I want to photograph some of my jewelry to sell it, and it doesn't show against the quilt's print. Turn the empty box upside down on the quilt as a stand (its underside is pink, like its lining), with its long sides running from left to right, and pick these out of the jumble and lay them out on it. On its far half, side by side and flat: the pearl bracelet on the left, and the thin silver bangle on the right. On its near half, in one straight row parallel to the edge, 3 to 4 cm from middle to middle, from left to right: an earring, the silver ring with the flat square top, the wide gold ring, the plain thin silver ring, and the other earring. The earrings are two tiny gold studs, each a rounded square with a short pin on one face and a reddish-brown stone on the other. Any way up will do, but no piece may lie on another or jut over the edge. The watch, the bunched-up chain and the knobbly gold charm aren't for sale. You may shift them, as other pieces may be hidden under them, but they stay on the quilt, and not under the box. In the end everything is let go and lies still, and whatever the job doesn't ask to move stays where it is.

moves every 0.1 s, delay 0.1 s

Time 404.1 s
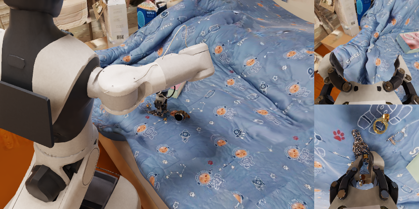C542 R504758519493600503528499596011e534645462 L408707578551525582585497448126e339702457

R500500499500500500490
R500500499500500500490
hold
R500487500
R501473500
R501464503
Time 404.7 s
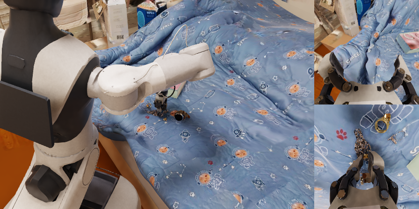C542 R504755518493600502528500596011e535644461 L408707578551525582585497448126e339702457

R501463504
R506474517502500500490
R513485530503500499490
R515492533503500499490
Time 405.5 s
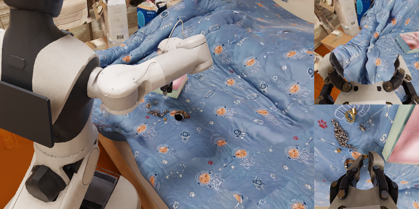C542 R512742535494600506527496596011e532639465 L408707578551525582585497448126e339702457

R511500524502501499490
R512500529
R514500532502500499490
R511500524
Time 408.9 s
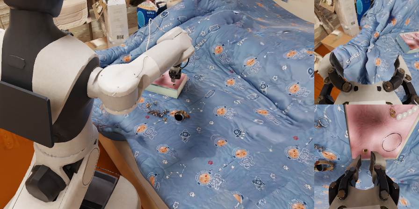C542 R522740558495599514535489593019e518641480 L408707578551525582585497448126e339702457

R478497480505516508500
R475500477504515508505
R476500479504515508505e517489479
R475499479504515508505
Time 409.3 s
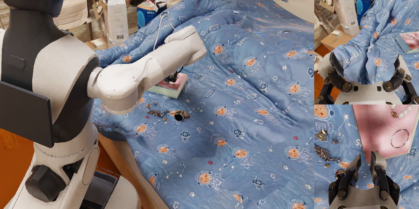C542 R514739551490597524558487581022e527635470 L408707578551525582585497448126e339702457

R478500478504515507500
R477500477504516508500
R475500478504516508500
R475500479504515508505
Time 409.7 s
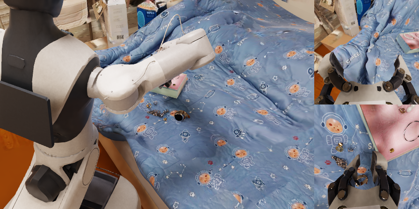C542 R506739543487593533577488563025e533634462 L408707578551525582585497448126e339702457

R474501479504515508505
R474510479504515508505
R475517479504513508500e509522486
R482516482502509505500e506519490
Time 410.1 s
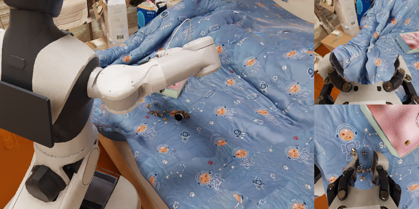C542 R497741537486589543590493544031e537637455 L408707578551525582585497448126e339702457

R487516488501505503500
R490516494501503502500
R493518493500503502500
R494514494
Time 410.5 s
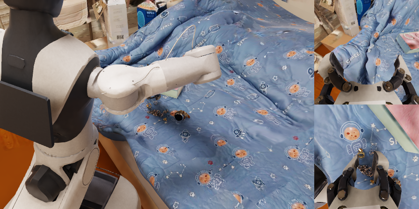C542 R493748532486587547593496536031e538643454 L408707578551525582585497448126e339702457

R495511496500502501500
R496509497
R496508497
R497507498500501501500
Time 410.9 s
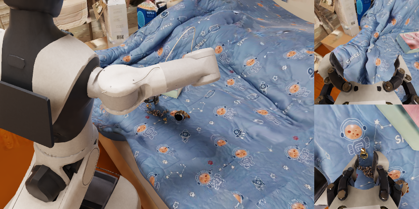C542 R491751531487587547594496534031e538645454 L408707578551525582585497448126e339702457

R498508498
R498508498500502501500
R498505498
R498502499
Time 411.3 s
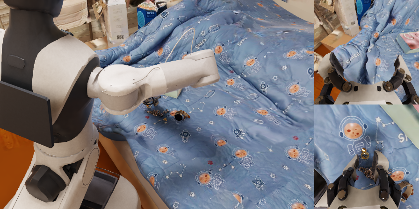C542 R491754530487587547595497532031e538647455 L408707578551525582585497448126e339702457

hold
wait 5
R500507499
R500514498
R500513497
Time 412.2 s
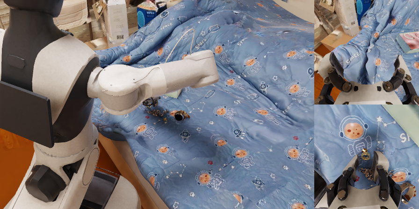C542 R490756530486587548595497532031e537648455 L408707578551525582585497448126e339702457

R501509498
R501503500499499500479
R501501500499499500479
R501500500500500500486
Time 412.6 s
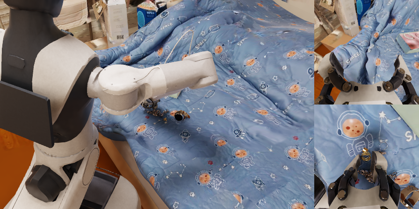C542 R490759530486587547595498532023e537650456 L408707578551525582585497448126e339702457

R501500500500500500491
R501500500500500500491
R502500500500500499491
R502488500
R501476500
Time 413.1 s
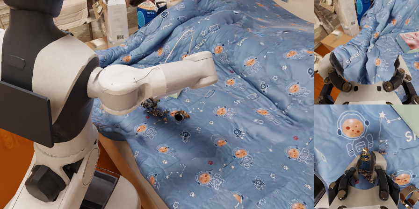C542 R490758530486587547595498532021e537649456 L408707578551525582585497448126e339702457

R501468502
R501468501
R502467504
R503467506499500500490
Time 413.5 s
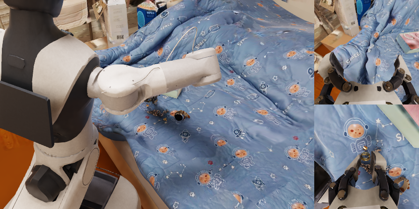C542 R490747530486588546594498533021e538643453 L408707578551525582585497448126e339702457

R508478519495500497490
R514490531492501495490e488495524
R515495535493501495490e486500527
R515498533492501496490
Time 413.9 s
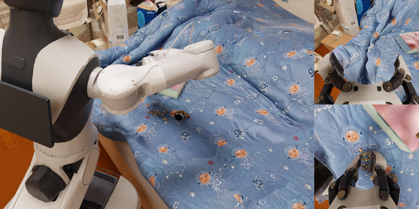C542 R494740537490592538594497533021e536639458 L408707578551525582585497448126e339702457

R516500533491500495490
R516499533492501494490
R516499532492501494490
R515500530492501495490
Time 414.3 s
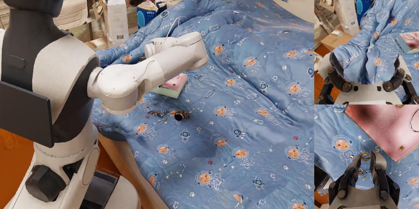C542 R499740549496596526594495533021e528639470 L408707578551525582585497448126e339702457

R515499528493501496490
R511500520495501497490
R509503515496501497490
R507507512496501498490
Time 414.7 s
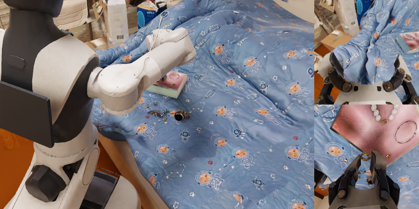C542 R504740559501599517594493533021e519642480 L408707578551525582585497448126e339702457

R506507510497501498490
R505506508
R504505506498500499490
R504504505
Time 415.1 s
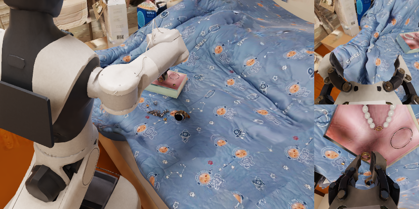C542 R505742562503599514594493533021e513646484 L408707578551525582585497448126e339702457

R504504505498501499490
R504504505498501498490
R503504505
R502502502
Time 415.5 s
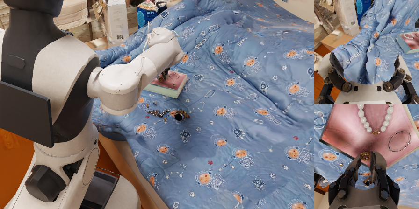C542 R506744565504599511594492533021e509648486 L408707578551525582585497448126e339702457

R502501499
hold
hold
R502500499
R502500499
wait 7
R501502501
R501505501499500500490
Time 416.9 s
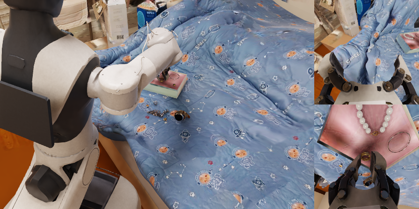C542 R507744565505599511594492533021e508649487 L408707578551525582585497448126e339702457

R500506501
R498505500
R498503500500500500514
R498501501500500500509
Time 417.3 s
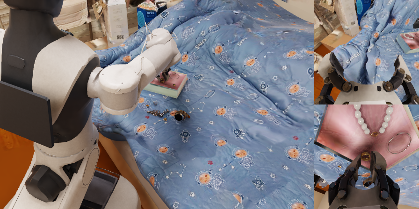C542 R507746565505599510594492533022e507651487 L408707578551525582585497448126e339702457

R498501501500500500505
hold
hold
hold
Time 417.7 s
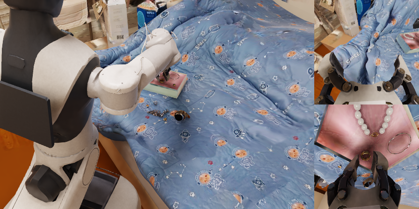C542 R507746565505599510594492533029e507650487 L408707578551525582585497448126e339702457

R499491500
R500480500
R500479499501492502500
R499485498501484504500
R499493493500481504500
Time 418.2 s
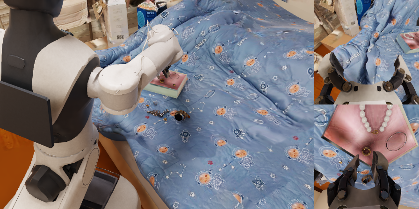C542 R507741565503599510591494540029e509647486 L408707578551525582585497448126e339702457

R498496491501481503500
R498498489501481503500
R498499488500480504500
R498499488500480504500
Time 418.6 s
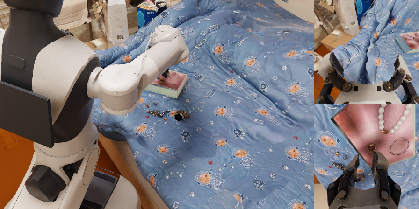C542 R505739561495599510576498565029e514644483 L408707578551525582585497448126e339702457

R498499488501481504500
R498499488501481504495
R498499488500481504495
R498498488500481504495
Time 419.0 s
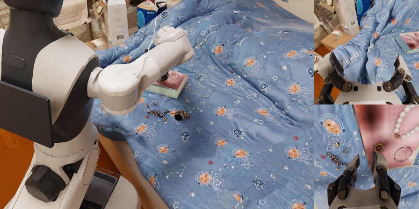C542 R505740556486599508554501584026e518643480 L408707578551525582585497448126e339702457

R497498488500481504500e509504492
R497499488501481504500e509505493
R494500489501481505500
R495500487500481505500
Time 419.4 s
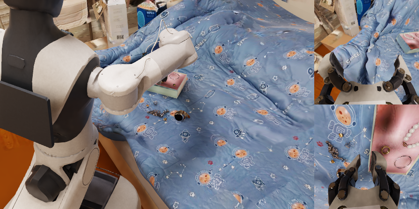C542 R503739551479598504528502596023e520642479 L408707578551525582585497448126e339702457

R500499488500481502500
R505500486499480501500
R503501485499480502500e491491505
R502503487500481502495
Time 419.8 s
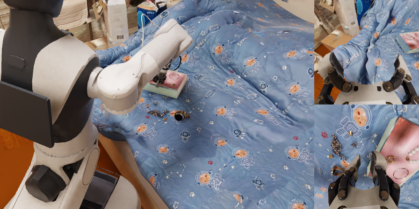C542 R501740546473596497500503600023e515635482 L408707578551525582585497448126e339702457

R498503488501482504495
R496509486500481504500
R496513485500481504500e489501508
R497517487500486503500e487503509
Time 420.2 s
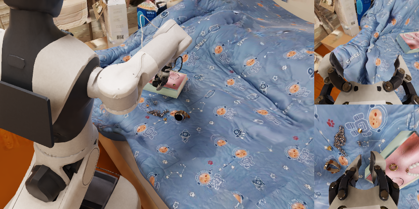C542 R500743541469595489469500595019e513636483 L408707578551525582585497448126e339702457

R502517489499491500500
R501515493499494500500
R498512495500495501500
R499510496500496501500
